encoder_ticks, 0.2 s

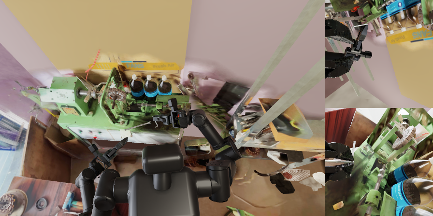R joints -31 -28 28 -109 -97 60 -34, 474 31 288, 42 68 -61, 47 -73 -49, 5. L joints 27 20 28 -110 81 58 -56, 318 202 334, 56 -76 34, -44 7 90, 32. Camera -102 -10 1449, 48 -1 -87, -7 -100 -2
1691,1734,2369,812,948,2735,1659,5,2358,2271,2362,798,2965,2707,1408,32

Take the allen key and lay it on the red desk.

1779,1753,2336,768,951,2665,1772,0,2358,2271,2362,798,2965,2707,1408,32
